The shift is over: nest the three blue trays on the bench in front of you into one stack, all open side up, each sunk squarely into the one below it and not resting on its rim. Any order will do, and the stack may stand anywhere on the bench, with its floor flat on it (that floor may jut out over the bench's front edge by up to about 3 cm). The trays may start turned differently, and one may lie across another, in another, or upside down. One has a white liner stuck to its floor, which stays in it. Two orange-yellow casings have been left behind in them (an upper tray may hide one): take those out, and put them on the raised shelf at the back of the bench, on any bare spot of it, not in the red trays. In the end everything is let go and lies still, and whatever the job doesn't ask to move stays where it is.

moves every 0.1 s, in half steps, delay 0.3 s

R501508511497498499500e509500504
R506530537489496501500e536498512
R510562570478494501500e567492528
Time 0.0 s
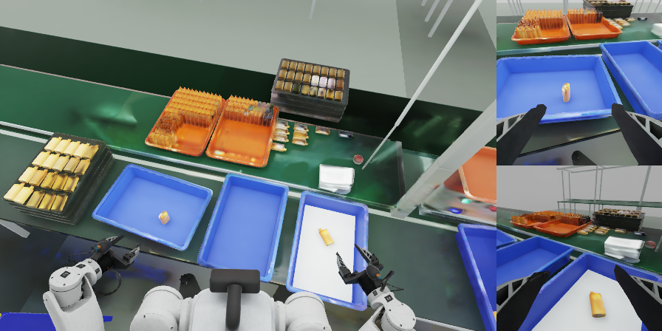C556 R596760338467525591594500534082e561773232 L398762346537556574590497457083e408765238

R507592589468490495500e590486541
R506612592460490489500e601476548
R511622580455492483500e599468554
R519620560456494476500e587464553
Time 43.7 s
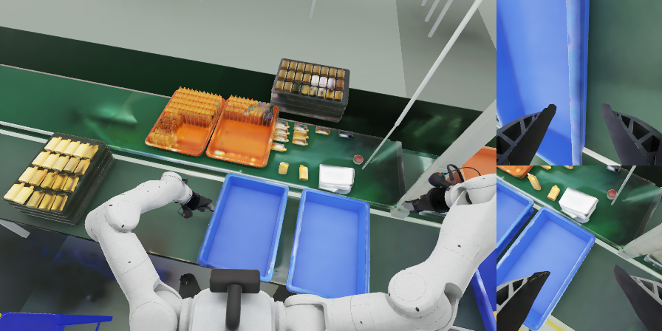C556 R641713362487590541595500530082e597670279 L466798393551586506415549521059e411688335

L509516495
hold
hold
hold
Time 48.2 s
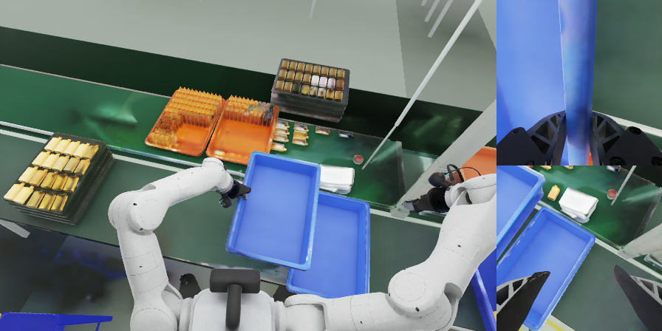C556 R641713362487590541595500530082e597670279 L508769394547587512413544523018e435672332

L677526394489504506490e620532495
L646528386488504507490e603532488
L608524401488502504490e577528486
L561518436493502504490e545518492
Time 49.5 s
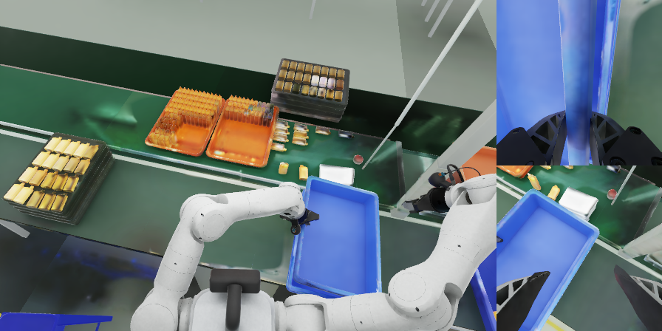C556 R641713362487590541595500530082e597670279 L565775366541591504410539522018e474681333

L499512503
L499520503
L501522502e487526523
L503524501e486532525
L508522498
L514514504
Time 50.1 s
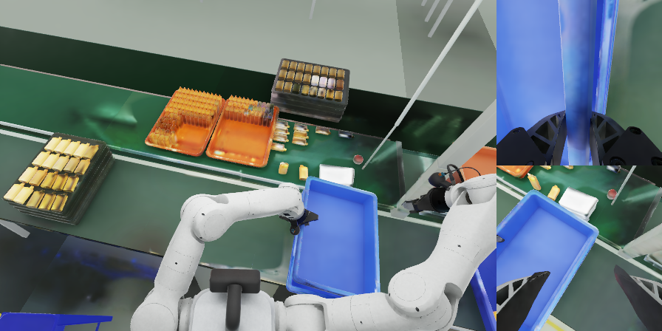C556 R641713362487590541595500530082e597670279 L564777367540592505410538522018e474682333

L519506510
L514510506500500496490e496526514
L507520501502500495490e485526519
L501524497501500493490
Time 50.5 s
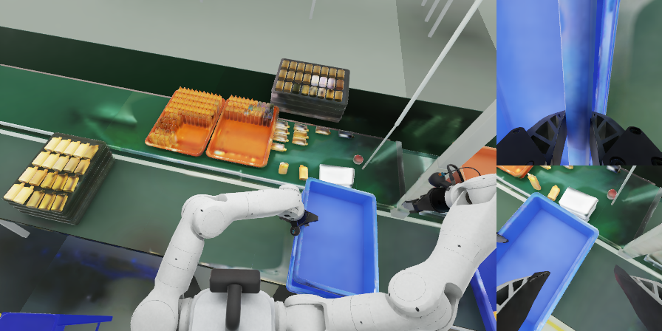C556 R641713362487590541595500530082e597670279 L566781368540591504410539521018e473687337

L499522498501500493490
L499516498
L499516498502500495490
L499518498502500495490e484514513
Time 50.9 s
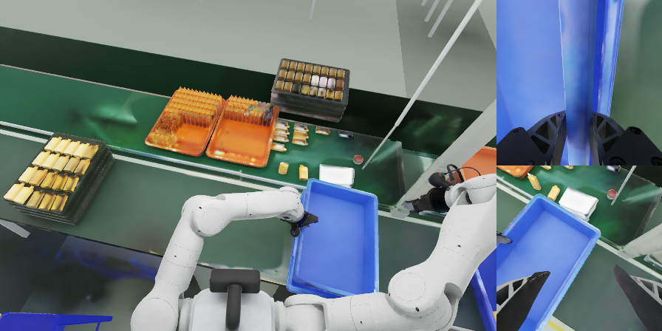C556 R641713362487590541595500530082e597670279 L567784368543590505412541523018e472691339

L498516496e484516513
L498514496500498496490
L496514497
L496512497501500497490
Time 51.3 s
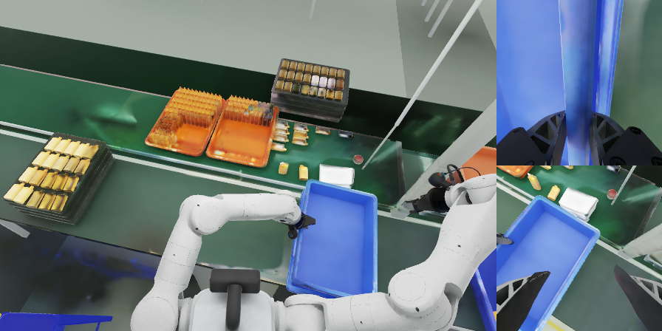C556 R641713362487590541595500530082e597670279 L567787368546588506413544523018e470693341

L496508497
L496510497
L499510498
L499510498499500498490
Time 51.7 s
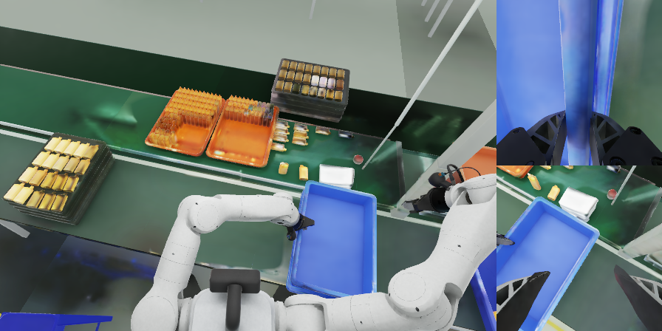C556 R641713362487590541595500530082e597670279 L566790368548587507414545523018e468694342

L502508499
L499508498
L500506500
L502504499
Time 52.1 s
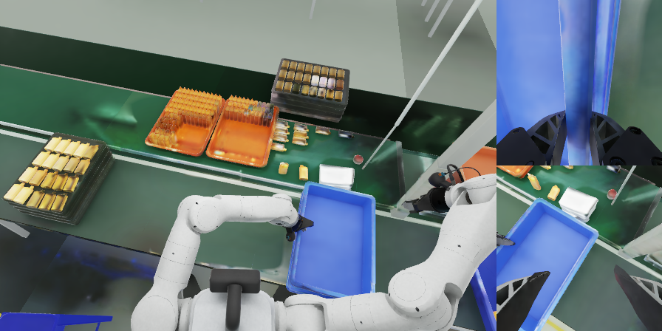C556 R641713362487590541595500530082e597670279 L566792367548587507414546523018e468695342

L502504499
L502506499501500497490
L502506499
L499506498
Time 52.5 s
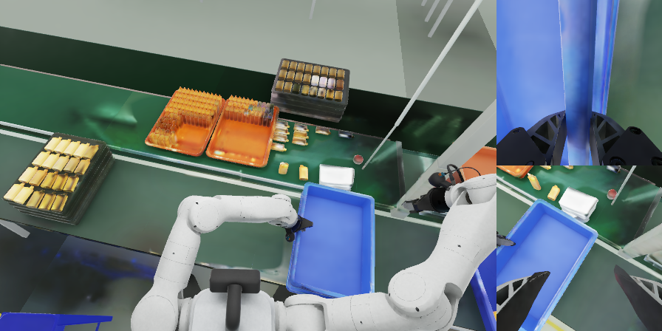C556 R641713362487590541595500530082e597670279 L566793367548587507414546523018e468696342

L499504498
L499504498
L500506500
L500506500
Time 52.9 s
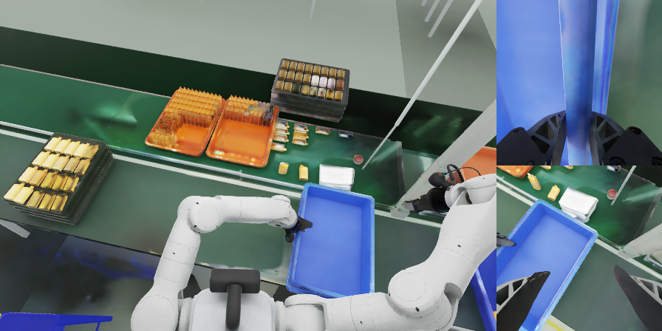C556 R641713362487590541595500530082e597670279 L566794367549587507414547523018e468696343

L500506500
L500506500499500498490
L500506500
hold
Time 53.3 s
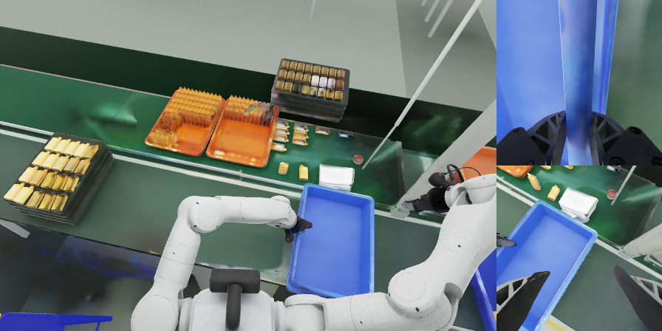C556 R641713362487590541595500530082e597670279 L566795367549587507415547523018e468697343

hold
hold
hold
L498500501500500500514
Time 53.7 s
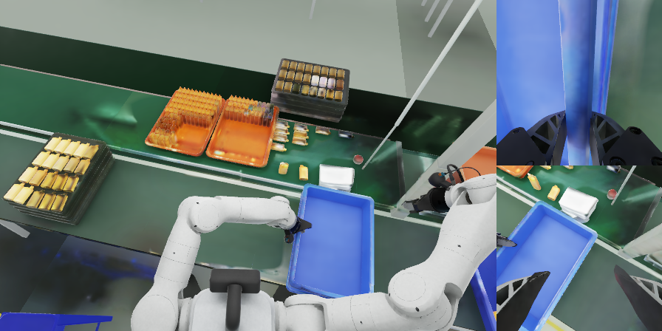C556 R641713362487590541595500530082e597670279 L566796367550586507415547523018e468698343

L500498500500500500513
L500500500500500500510
L498502496
L496504497
L496504497
L497502499500502500510
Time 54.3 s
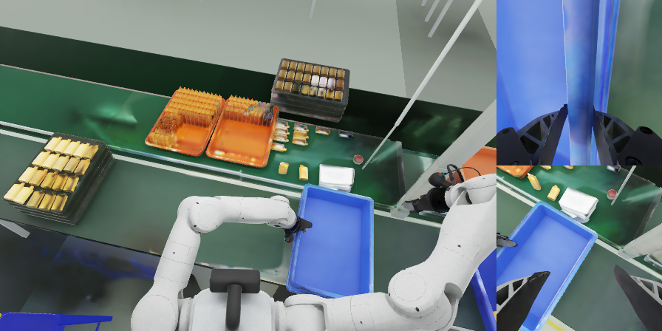C556 R641713362487590541595500530082e597670279 L566795367551586507415548522029e468697343

L500502500500502500510
L497502499501500502507
L496504500
L496504500
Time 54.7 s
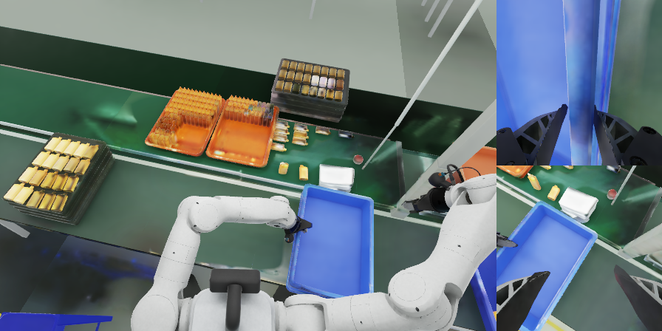C556 R641713362487590541595500530082e597670279 L566795367551586506416549523035e468697343

L497504499
L487488498499500503513
L478470496499500503513
L463436495500500500508
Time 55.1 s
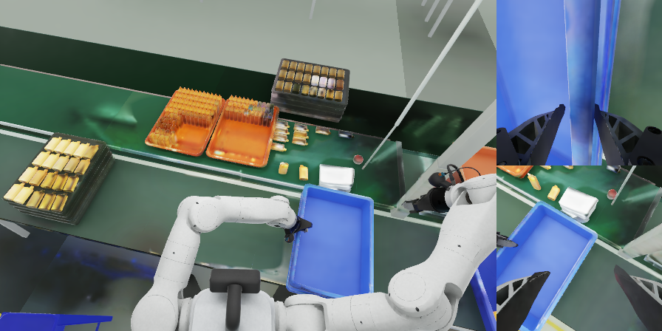C556 R641713362487590541595500530082e597670279 L566795367551586507415548523038e467697343

L457406496
L444398501
L438402503
L430412505501500497531
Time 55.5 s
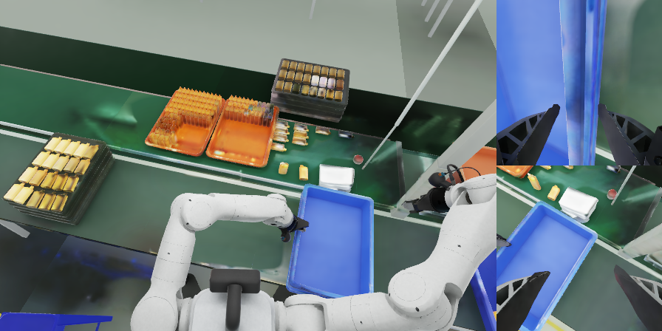C556 R641713362487590541595500530082e597670279 L560788366549587506414546523051e462691342

L426416506501500497531
L440434507501498497518
L458448506
L480472501
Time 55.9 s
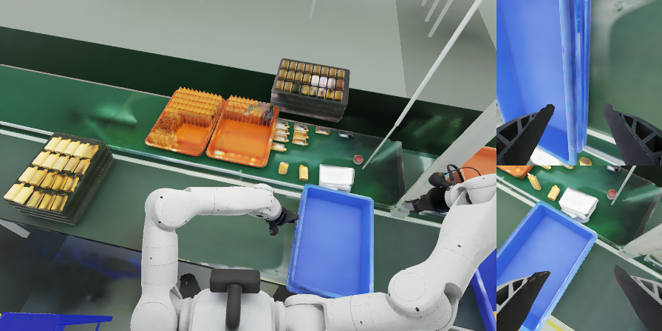C556 R641713362487590541595500530082e597670279 L546771366549587506414546523071e447679339

L496486502
L504496498
L504496498
L504496498
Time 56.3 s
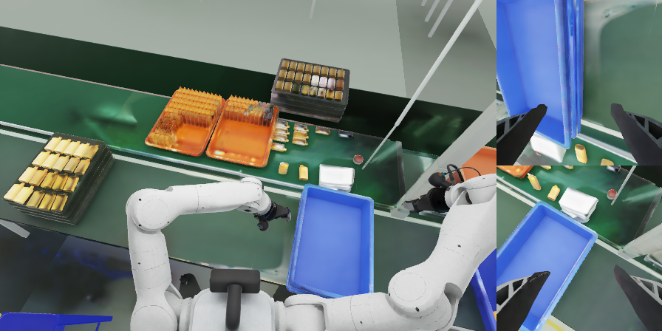C556 R641713362487590541595500530082e597670279 L538763367549587507415547522081e438674335

L504496498
L504496498
L502496499
hold
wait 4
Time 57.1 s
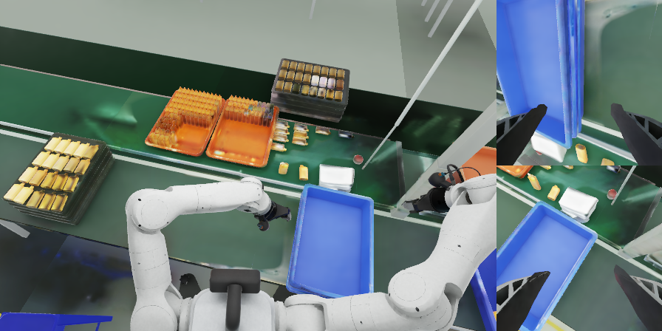C556 R641713362487590541595500530082e597670279 L538763367550586507415547522081e438674335

hold
hold
hold
hold
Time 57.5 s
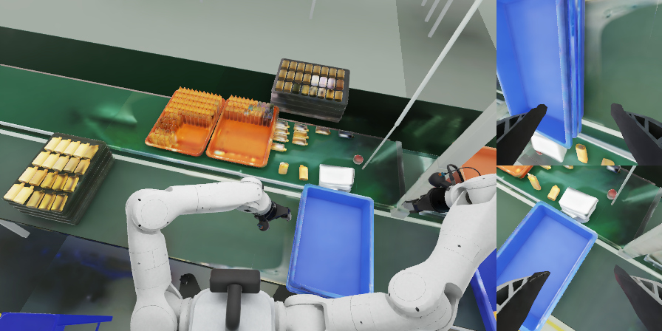C556 R641713362487590541595500530082e597670279 L538763366550586507415547522081e438674335

hold
hold
hold
hold
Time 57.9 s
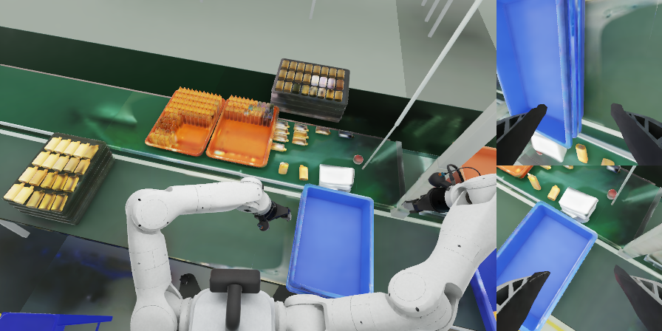C556 R641713362487590541595500530082e597670279 L538763366550586507415547522081e438674335

hold
hold
hold
hold
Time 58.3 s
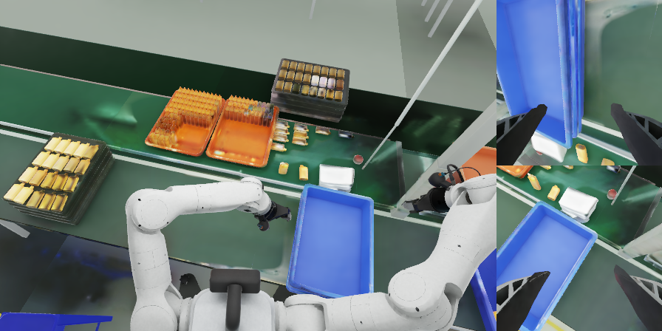C556 R641713362487590541595500530082e597670279 L538763366550586507415547522081e438674335

done
